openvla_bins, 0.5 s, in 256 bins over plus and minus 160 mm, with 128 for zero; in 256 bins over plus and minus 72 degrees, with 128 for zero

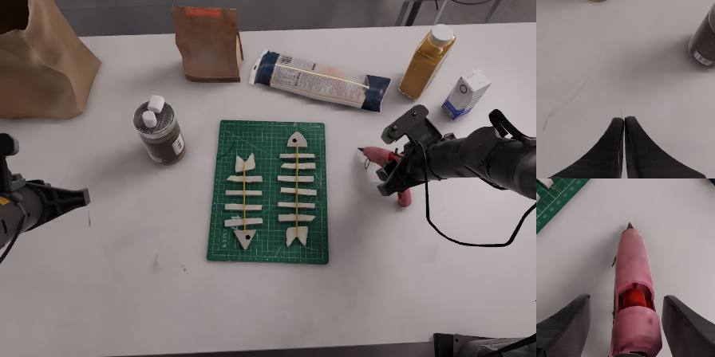R 232 -24 762, -28 3 96, 80 -55 25, 49. L -324 20 598, -12 -20 97, 99 -13 10, 0. Camera 744, 0 -42 -91

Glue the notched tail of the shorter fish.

133 128 112 128 128 128 140 128 127 128 128 128 128 0
